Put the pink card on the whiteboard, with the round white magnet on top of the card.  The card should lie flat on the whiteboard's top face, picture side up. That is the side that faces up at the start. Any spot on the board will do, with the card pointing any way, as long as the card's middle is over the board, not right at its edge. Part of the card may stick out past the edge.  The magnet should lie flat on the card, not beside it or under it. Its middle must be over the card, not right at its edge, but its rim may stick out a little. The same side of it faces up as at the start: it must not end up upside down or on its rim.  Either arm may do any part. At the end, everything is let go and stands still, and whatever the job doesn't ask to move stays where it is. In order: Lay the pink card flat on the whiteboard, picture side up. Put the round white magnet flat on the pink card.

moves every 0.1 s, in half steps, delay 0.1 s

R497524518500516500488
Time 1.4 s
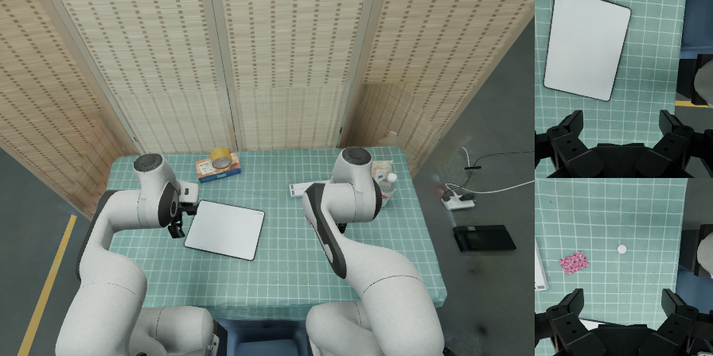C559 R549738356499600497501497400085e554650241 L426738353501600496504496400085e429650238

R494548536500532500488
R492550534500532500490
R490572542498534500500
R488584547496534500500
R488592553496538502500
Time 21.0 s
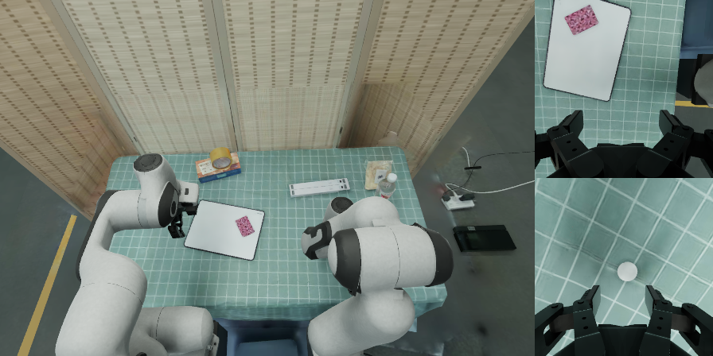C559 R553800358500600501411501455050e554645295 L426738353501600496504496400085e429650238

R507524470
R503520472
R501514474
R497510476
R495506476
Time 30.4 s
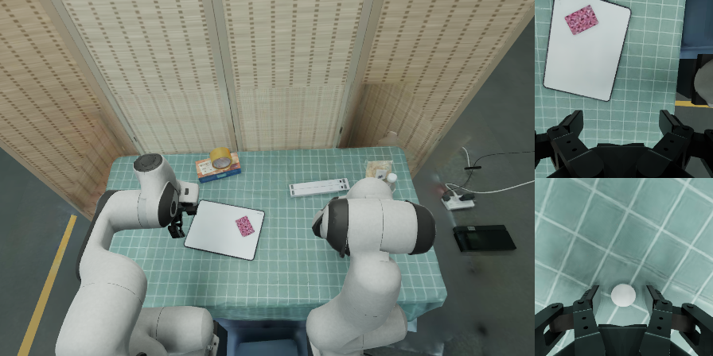C559 R572811365500600500411500455050e554652313 L426738353501600496504496400085e429650238

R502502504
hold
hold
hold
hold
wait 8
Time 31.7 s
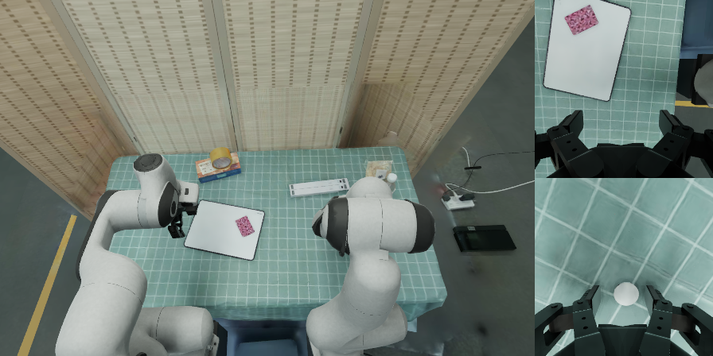C559 R573811366500600500411500455050e554652314 L426738353501600496504496400085e429650238

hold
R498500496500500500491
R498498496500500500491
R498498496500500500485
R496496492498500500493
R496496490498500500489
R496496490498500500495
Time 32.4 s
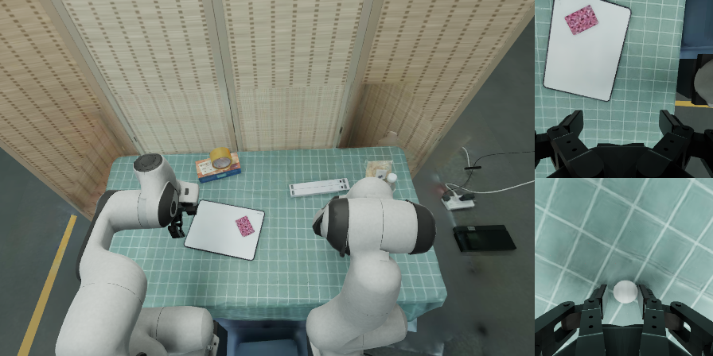C559 R573810366500600501411501455034e554652313 L426738353501600496504496400085e429650238

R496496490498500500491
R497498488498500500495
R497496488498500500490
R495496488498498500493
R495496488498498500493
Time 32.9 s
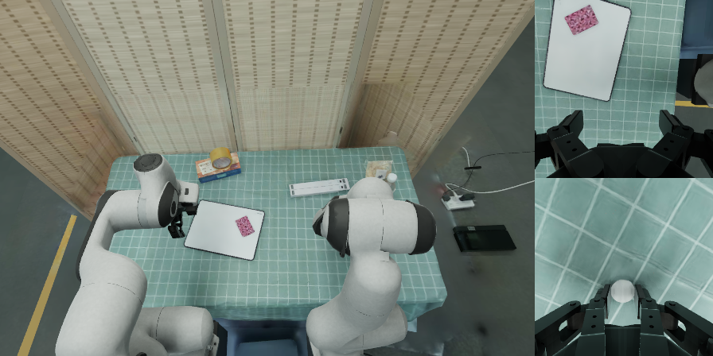C559 R573810366500600501411501455026e554652313 L426738353501600496504496400085e429650238

R495496488498498500493
R495496488
R495496488
R495496488
R497496488
R497496488
R497496488
R499496488
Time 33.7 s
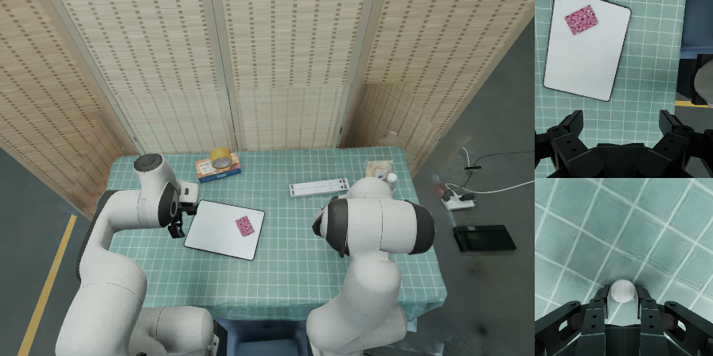C559 R573810366500600501411501454026e553652313 L426738353501600496504496400085e429650238

R499496488
R499496488
R499496488
R499496488
R497472488498502502474
R495450488
R466422496
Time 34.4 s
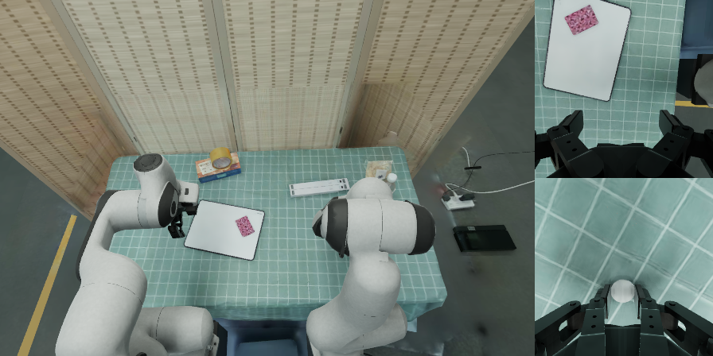C559 R573810365501600499412501453026e553651311 L426738353501600496504496400085e429650238

R432396509
R401406519506504504490
R385426521508504506490
R387450519508502504490
R419472512
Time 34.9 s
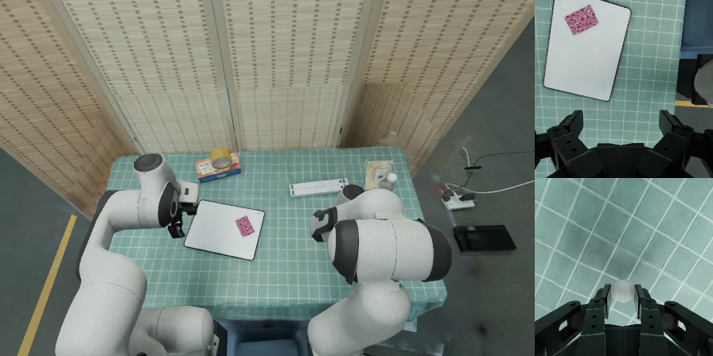C559 R561798366501600498411500454026e554646298 L426738353501600496504496400085e429650238

R423484514
R421488518
R409488522
R423488522
R419488528
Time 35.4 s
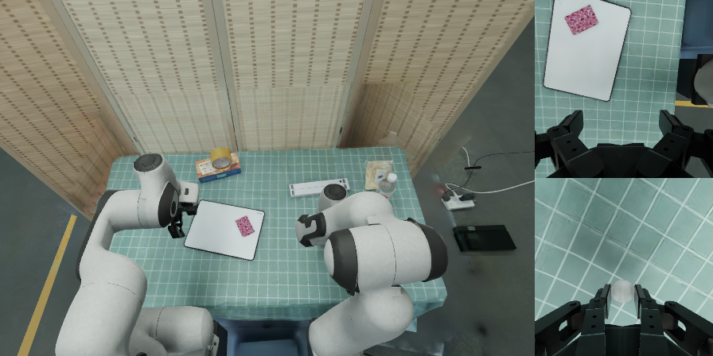C559 R546797367501600499412501453026e552645296 L426738353501600496504496400085e429650238

R414490534
R406490538
R420494534
R414498536
R410502536
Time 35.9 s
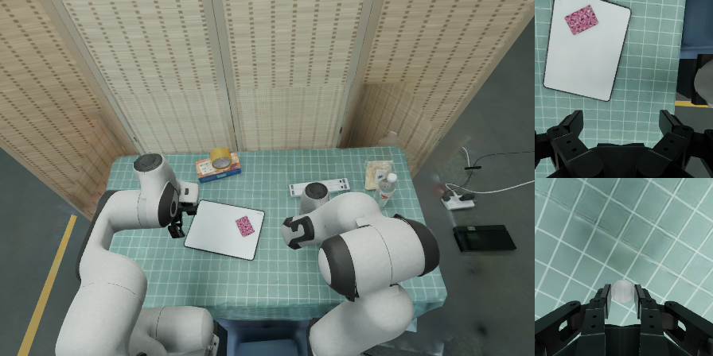C559 R532795368501600501412501452026e549645296 L426738353501600496504496400085e429650238

R400504537498506502490
R414506536498506502490
R408508536498506502490
R404508538498506504490
R394508537498506504490
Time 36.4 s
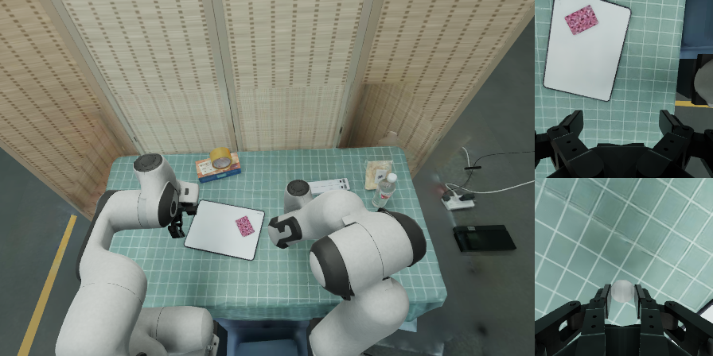C559 R518794371502600501412502452026e544646298 L426738353501600496504496400085e429650238

R408508534500506504490
R404508534500506504490
R398508531498506504490
R388506533498506504490
R405506530498506504490
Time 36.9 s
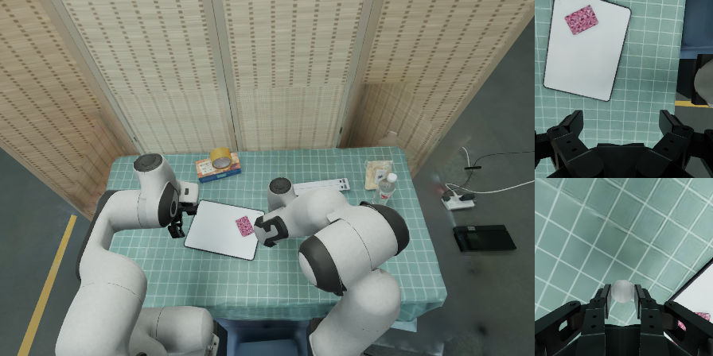C559 R505794373502600501412502452026e539648301 L426738353501600496504496400085e429650238

R398506531498506504490
R396508531498506504490
R388508531498506504490
R378510532498506504490
R374514532498506504490
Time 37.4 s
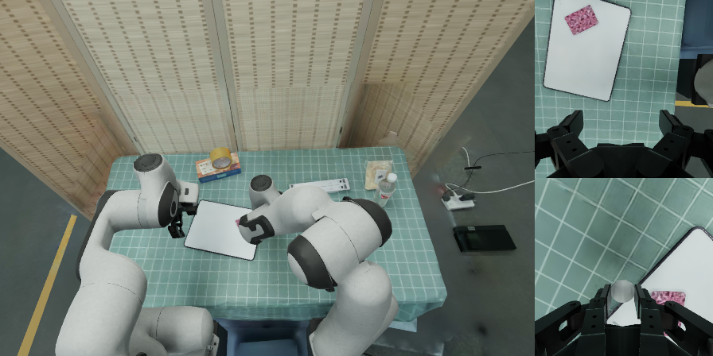C559 R491794376502600501412503452026e533651305 L426738353501600496504496400085e429650238

R395514529498506504490
R403524528498506504490
R415528526496506506490
R427528523496506506490
R439534519496506506490
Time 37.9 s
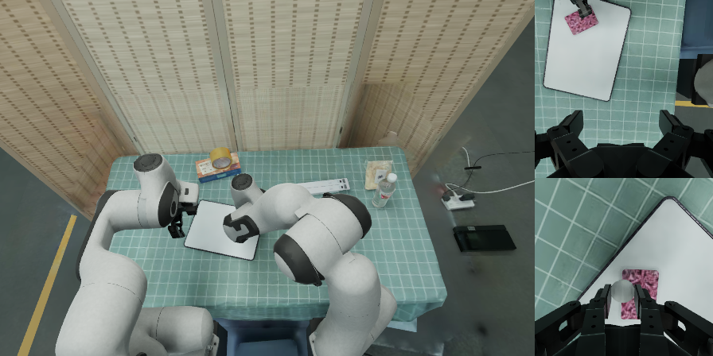C559 R477797379502600502412503452026e525655309 L426738353501600496504496400085e429650238

R449536516498506506490
R457534512498506506490
R459530512498506506490
R461526512500506508490
R461522514500506508490
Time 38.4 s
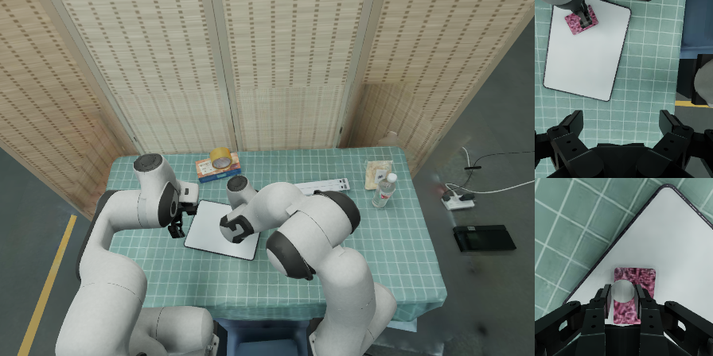C559 R474802379504600500412504452026e521658312 L426738353501600496504496400085e429650238

R463520512500506508490
R463520512500506508490
R463518512500506510490
R461518512500506510490
R461516512500506510490
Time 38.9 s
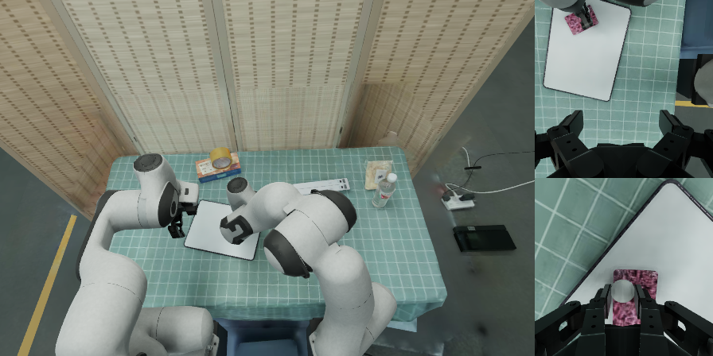C559 R474805379504600500412504452026e520660314 L426738353501600496504496400085e429650238

R463514512500506508490
R463510514500506508490
R463508514500506510490
R463506514500506510490
R465506512500506510490
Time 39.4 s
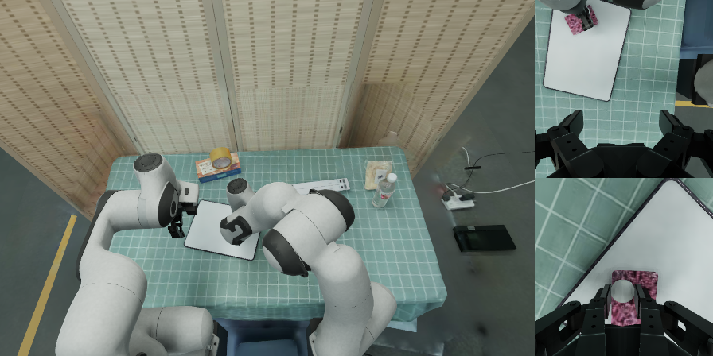C559 R474806379504600500412504452026e519661314 L426738353501600496504496400085e429650238

R465506512500506508490
R465506512500506508490
R465506512500506508490
R465506512500506508490
R465506512500506508490
R469506511500504508490
R480506509500502506490
R490504506
R498500504
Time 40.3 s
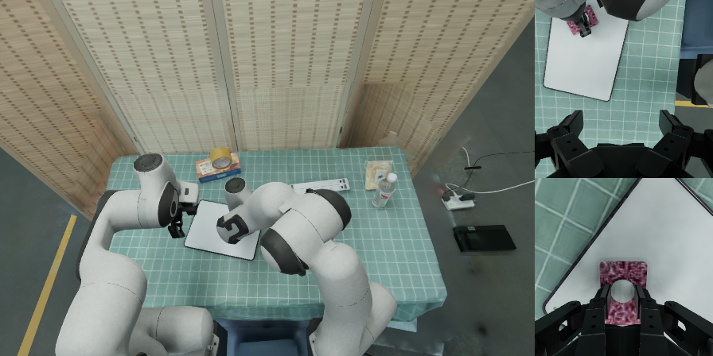C559 R469807380501600500411501454026e518662315 L426738353501600496504496400085e429650238

hold
R502496502
R502496502
R502498502
R502496502
R502498502
R502496502
R502496502
R502498502
hold
R502502502
R502502502500500502520
R502502502500500502520
R502500502500500502520
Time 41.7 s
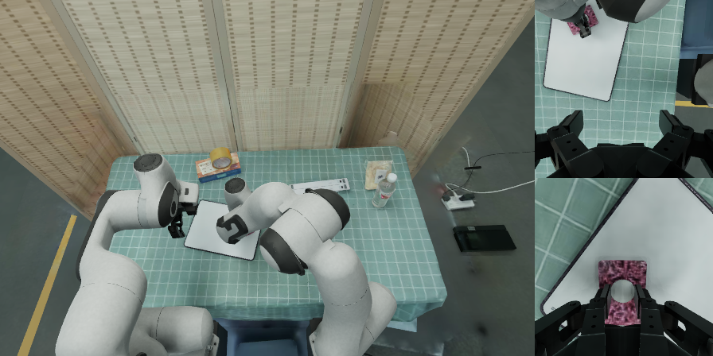C559 R469808380501600500411501454034e518662316 L426738353501600496504496400085e429650238

R502498502500500502512
R502476502
R502456502
R502420500500500502539
R504388496498500500539
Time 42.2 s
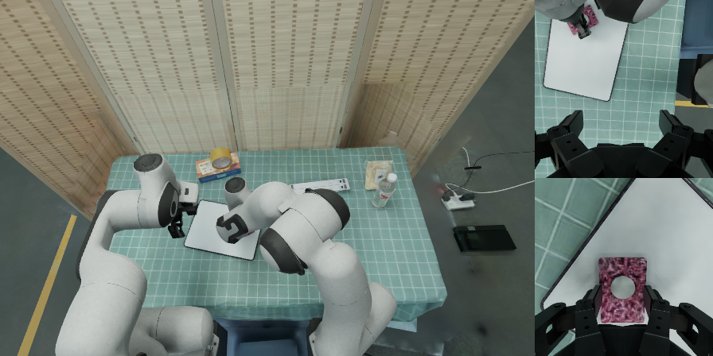C559 R469807382500600501411501455047e518662315 L426738353501600496504496400085e429650238

R508370490498498500537
R513364489498498500523
R517382487498498500510
R521402485
R523438485
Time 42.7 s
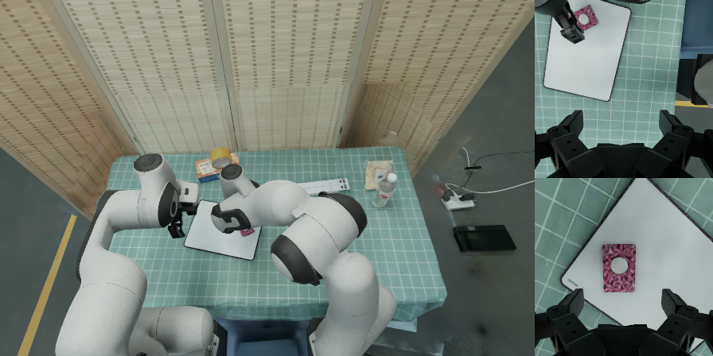C559 R466788383499600501411499455085e525655309 L426738353501600496504496400085e429650238

R523464485
R523482485
R523490485
R523490485
R521488487
